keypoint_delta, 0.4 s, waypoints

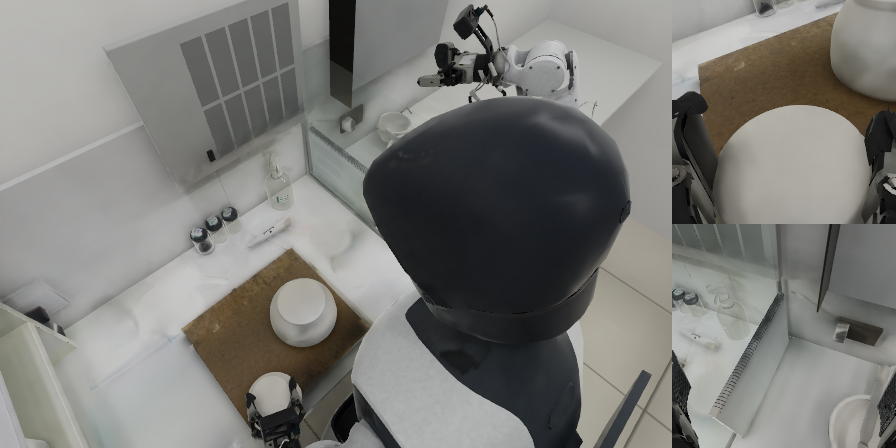R 205 465 777, -88 24 42, 43 1 90, 120. L -145 851 166, -38 1 92, 90 21 37, 86. Camera 951, 0 81 58, 100 0 0

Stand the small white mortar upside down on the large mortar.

L478455539467489486533503512
